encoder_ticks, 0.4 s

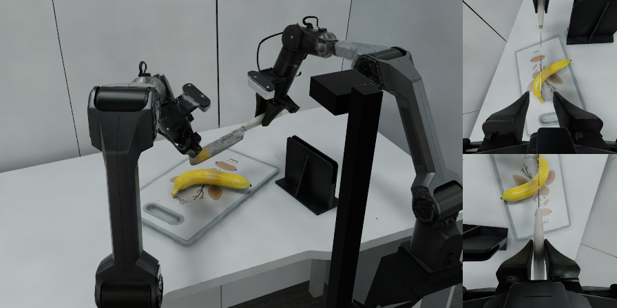R joints 12 125 -111 18 71 -103, 461 -149 137, 11 34 -93, 93 29 22, 18. L joints -24 101 -73 -22 37 66, 387 70 151, 36 -41 -84, -92 -29 -25, 44. Camera -663 412 800, 79 -33 -52, -39 -92 0
2187,3468,790,2248,2858,875,18,1778,3201,1212,1796,2466,2804,44

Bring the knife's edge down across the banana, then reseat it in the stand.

2187,3468,790,2248,2858,874,0,1762,3265,1200,1752,2408,2827,28
